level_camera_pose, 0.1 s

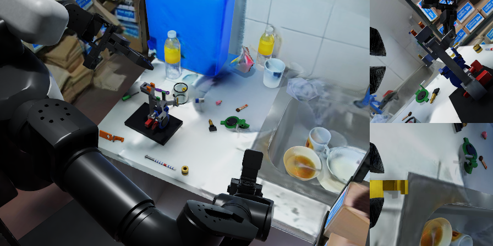R 186 1018 639, 19 71 68, 96 0 -27, 33. L -117 877 1006, 79 26 -55, 25 68 69, 13. Camera 1068, 0 76 65, 100 0 0
R547755410519571568596500473033 L471719501579526445525568569013

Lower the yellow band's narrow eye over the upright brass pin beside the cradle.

R547756409519571567596500473034 L471719501579526445525568569012
